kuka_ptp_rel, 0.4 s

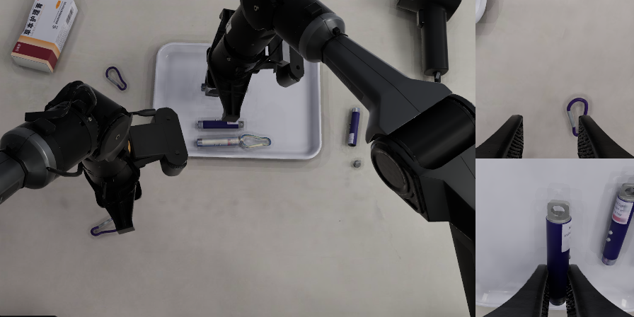R joints 33 137 -111 18 61 115, 385 36 58, 0 33 -95, -100 -3 -1, 11. L joints -34 94 -51 0 54 40, 220 157 91, -1 2 -100, -96 -27 1, 33. Camera -6 11 856, 33 -1 -94, 1 -100 1

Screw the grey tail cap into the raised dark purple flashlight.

R: PTP_REL {A1 0.00, A2 0.16, A3 -0.02, A4 -0.02, A5 0.03, A6 -0.01}
R: GRIP(0.0)
L: GRIP(34.3)
